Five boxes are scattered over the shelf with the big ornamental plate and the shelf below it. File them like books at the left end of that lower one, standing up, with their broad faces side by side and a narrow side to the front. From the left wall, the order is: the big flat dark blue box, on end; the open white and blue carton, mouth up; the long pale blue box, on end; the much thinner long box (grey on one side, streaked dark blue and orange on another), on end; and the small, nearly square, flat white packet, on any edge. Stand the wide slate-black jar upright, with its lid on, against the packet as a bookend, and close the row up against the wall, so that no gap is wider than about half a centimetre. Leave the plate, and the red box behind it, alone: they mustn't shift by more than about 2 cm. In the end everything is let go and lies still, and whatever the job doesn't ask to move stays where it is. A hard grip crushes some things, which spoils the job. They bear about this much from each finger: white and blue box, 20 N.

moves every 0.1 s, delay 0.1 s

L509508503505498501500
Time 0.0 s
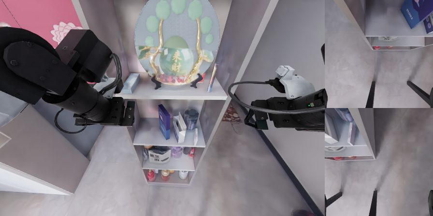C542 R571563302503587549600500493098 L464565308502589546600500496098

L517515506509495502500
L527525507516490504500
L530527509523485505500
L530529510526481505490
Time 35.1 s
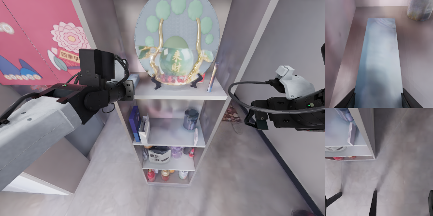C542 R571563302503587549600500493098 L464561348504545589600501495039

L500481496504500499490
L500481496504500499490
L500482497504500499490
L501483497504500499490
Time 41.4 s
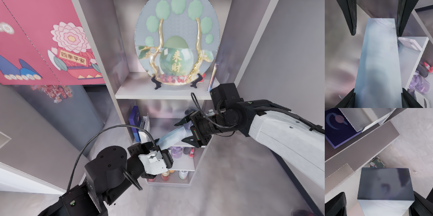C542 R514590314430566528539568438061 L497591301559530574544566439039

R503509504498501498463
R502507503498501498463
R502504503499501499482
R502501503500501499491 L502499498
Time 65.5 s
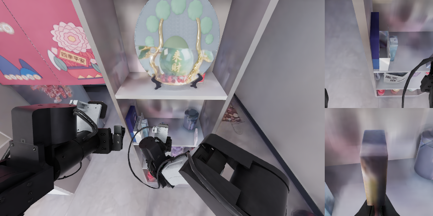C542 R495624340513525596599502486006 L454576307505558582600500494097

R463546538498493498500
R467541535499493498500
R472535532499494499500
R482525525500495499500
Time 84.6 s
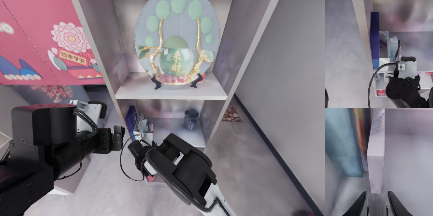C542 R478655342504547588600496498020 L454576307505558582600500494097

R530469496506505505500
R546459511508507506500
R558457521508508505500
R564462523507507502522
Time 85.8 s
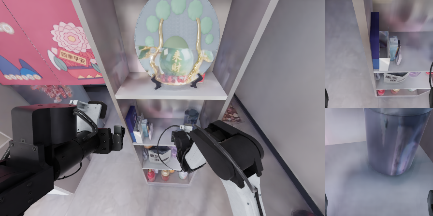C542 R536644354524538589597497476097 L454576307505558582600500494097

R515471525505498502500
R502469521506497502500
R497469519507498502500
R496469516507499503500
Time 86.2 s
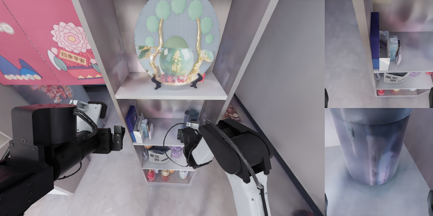C542 R540644356523539589597496477097 L454576307505558582600500494097

R497470515507499503500
R498471515507500503500
R498471515507500503500
R499475513507500502500
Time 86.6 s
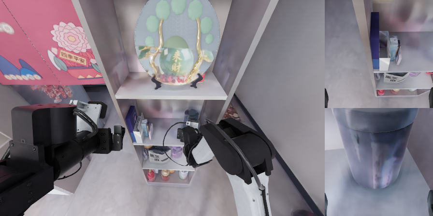C542 R540641358522537590597498477097 L454576307505558582600500494097

R500485507504500501500
R500496502
hold
hold
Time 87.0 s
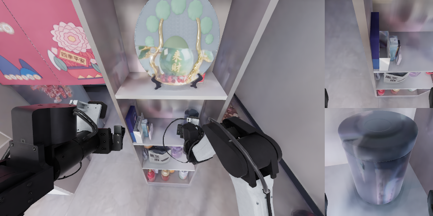C542 R539637360521535591597500477097 L454576307505558582600500494097

R503501510
R505502520
R507507525
R507518523
R506528517494500499500
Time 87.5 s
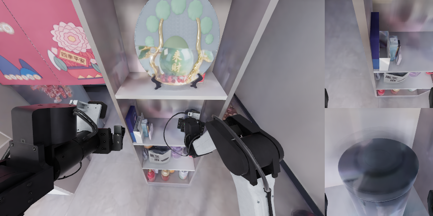C542 R542632369522529593597503476097 L454576307505558582600500494097

R505530514494499499500
R504527513495499499500
R503526513495499499500
R503527512495499499500
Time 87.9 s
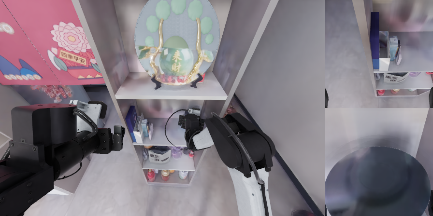C542 R543633375522530593597502476097 L454576307505558582600500494097

R503527511495499499500
R502527505495499498500
R501527500494500498500
R500526497494500499500
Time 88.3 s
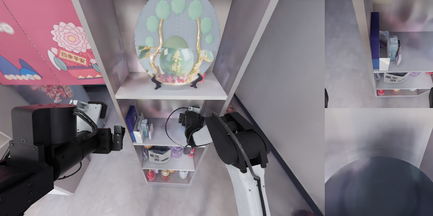C542 R544634379522530593597502476097 L454576307505558582600500494097

R500525496495500499500
R500525496495500499500
R500525496495500499500
R500521496496500499500
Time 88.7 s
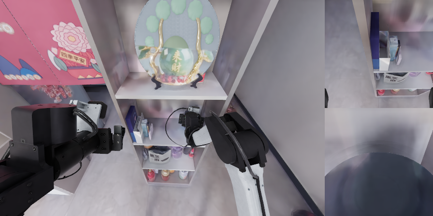C542 R544638379522532592597501476097 L454576307505558582600500494097

R499511498498500500460
R499503499499500500460
R499501499500500500460
R499500500500500500460
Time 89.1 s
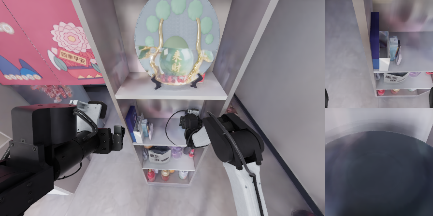C542 R544640378522534592597500476085 L454576307505558582600500494097

R499501500500499500460
R499497498
R498494497
R498490492
R497486488
R499487488
R499487491
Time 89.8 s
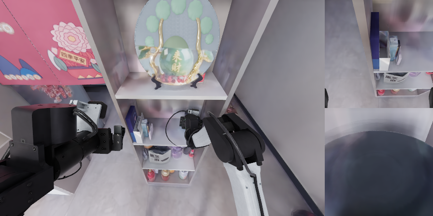C542 R544640377522535591597500477085 L454576307505558582600500494097

R499487494
R499487494
R499487494
R498487494
R498487497
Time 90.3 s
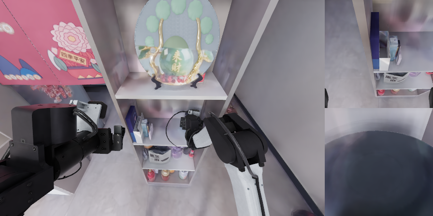C542 R545640375522536591597499477085 L454576307505558582600500494097

R498487500
R498488502
R499488503
R500490503
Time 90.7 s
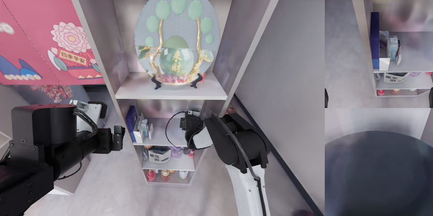C542 R544639374521536591597499477085 L454576307505558582600500494097

R501493502
R501496502
R501497501
R501497501
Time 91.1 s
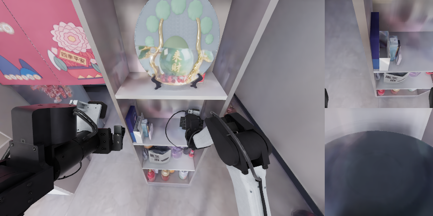C542 R544638375521535591597500477085 L454576307505558582600500494097

R501498501
R501498501
R501498501
hold
R495497498500497500490
R489496496500493500490
R476493490500484501490
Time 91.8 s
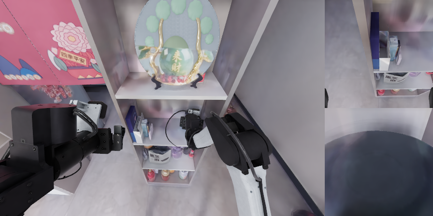C542 R544636375521534592598500478085 L454576307505558582600500494097

R463493485500475501490
R454496483499469500490
R449498483499466500490
R446501483500464499490
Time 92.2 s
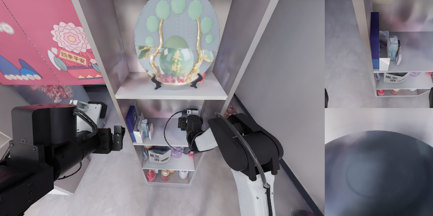C542 R535632371500532595600501500085 L454576307505558582600500494097

R445502483500463499490
R444505483501462498490
R443505483501462498490
R443509482501461498490
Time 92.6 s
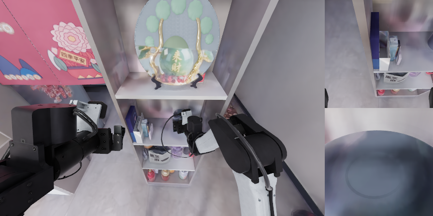C542 R521631367470529591595500532085 L454576307505558582600500494097

R443513482500461497490
R444517483498461498490
R445522483497461498490
R450527482496464498490
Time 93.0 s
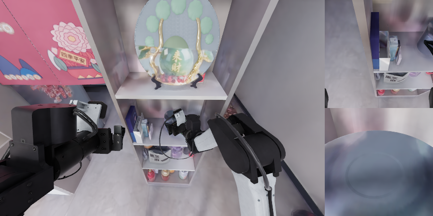C542 R506630364442530576579497561085 L454576307505558582600500494097

R456531480495468498490
R465527483496474499490
R474522486497480500490
R483519490497486501490
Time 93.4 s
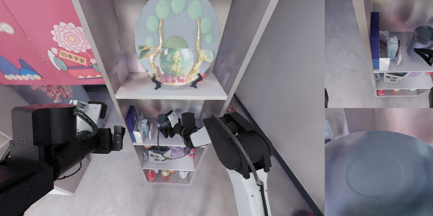C542 R497634361427533560562497578085 L454576307505558582600500494097

R489519492497490501490
R491520493496492501490
R492521494496493500490
R493520495496494500490
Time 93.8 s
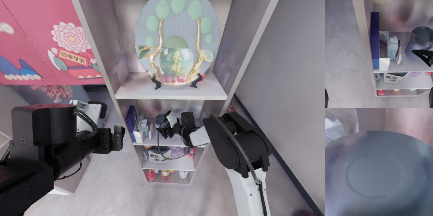C542 R495634360424532557559496581085 L454576307505558582600500494097

R493520495496495501490
R495518494496496501490
R496512495497497500490
R497502498
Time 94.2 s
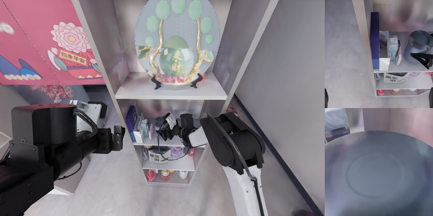C542 R494639358422535553556500583085 L454576307505558582600500494097

R498497501
R500497501
hold
hold
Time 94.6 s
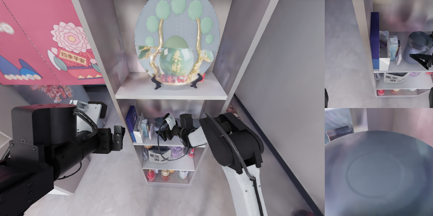C542 R493639358422534552555500584085 L454576307505558582600500494097

hold
R498501501
R495501501
R494501502
R493502502500500501490
R493504503
R495506503
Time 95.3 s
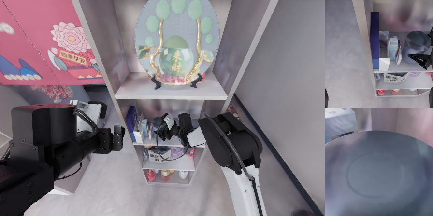C542 R491638359421533551554499584085 L454576307505558582600500494097

R494505502
R493502503
R495501504
R495502505499503501490
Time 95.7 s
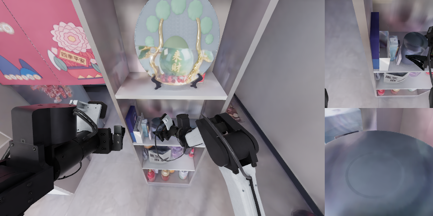C542 R489639358420533550553499585085 L454576307505558582600500494097

R494502505499503501490
R494502504
R495501503
R495501502
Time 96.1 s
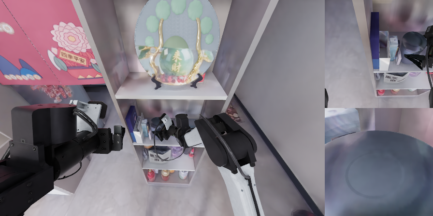C542 R488639359421534551554499584085 L454576307505558582600500494097

R495501502
R495501502
R496504501
R497506500
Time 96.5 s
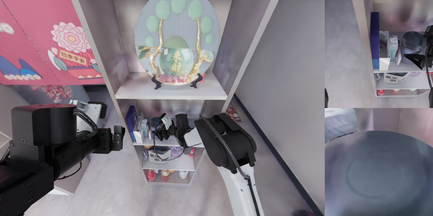C542 R488639360421533552555499584085 L454576307505558582600500494097

R497507499
R497507499
R497507498
R497507498499500499514
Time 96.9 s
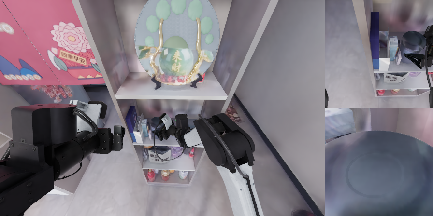C542 R488639360421532552555499583085 L454576307505558582600500494097

R497507498499500499513
R497507497499500499512
R502511496
R504512497497501499500
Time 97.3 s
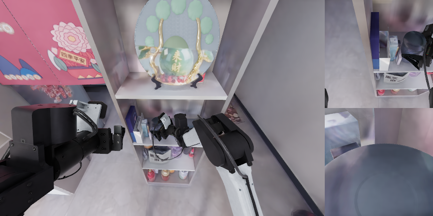C542 R486638360420531552554498584097 L454576307505558582600500494097

R504511497497501499500
R504510497497501499500
R503508497
R503508497
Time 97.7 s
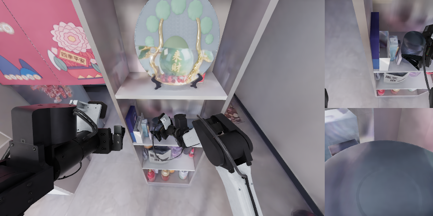C542 R486639360421532552555498584097 L454576307505558582600500494097

R503507497
R503506497
R502506497
R502505497
R502505497
